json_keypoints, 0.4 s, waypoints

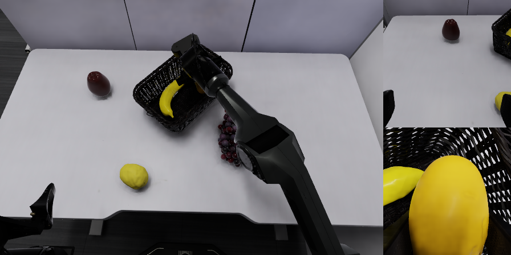R 543 -31 77, 55 -9 -83, 36 -87 33, 58. L 122 297 235, 87 5 -49, 2 -100 -6, 100. Camera 24 -22 693, 47 2 -88, 4 -100 0
{"right": {"points": [476.9, -20.4, 177.0, 528.8, 3.1, 64.5, 557.1, -64.6, 90.2]}, "left": {"points": [17.1, 291.4, 292.9, 123.3, 237.6, 231.0, 120.5, 357.2, 238.3]}}

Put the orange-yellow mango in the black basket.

{"right": {"points": [481.7, -21.4, 163.3, 540.6, -15.6, 57.2, 554.4, -47.5, 69.6]}, "left": {"points": [17.2, 291.3, 293.0, 123.3, 237.5, 231.1, 120.5, 357.1, 238.4]}}
